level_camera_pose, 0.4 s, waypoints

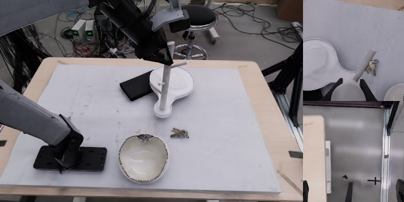R 624 245 479, 2 88 47, 100 1 -5, 98. L 43 309 395, 65 76 4, 9 -2 -100, 20. Camera 563, 1 77 63, 100 -1 0
R656561370502588547600501495098 L511577349565576504509498400020

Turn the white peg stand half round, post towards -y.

L507569352564570532542503409000
